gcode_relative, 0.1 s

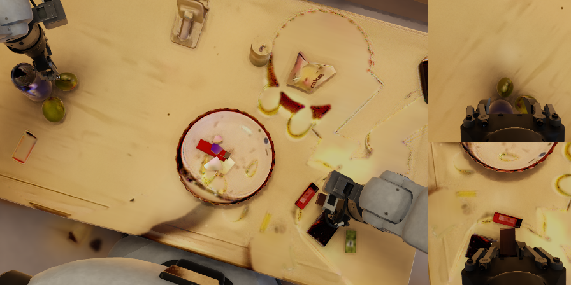R 315 -225 82, 3 15 -99, 100 -9 2, 27. L 402 447 142, 0 0 -100, -78 -63 0, 59. Camera 158 -9 1266, 17 6 -98, 32 -95 0

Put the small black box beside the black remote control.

T1 G91 G1 X-2.4 Y-26.9 Z-5.5 A-2.1 B0.7 C2.4 S0.0
T2 G91 G1 X0.0 Y0.0 Z0.0 A0.0 B0.0 C0.0 S60.4
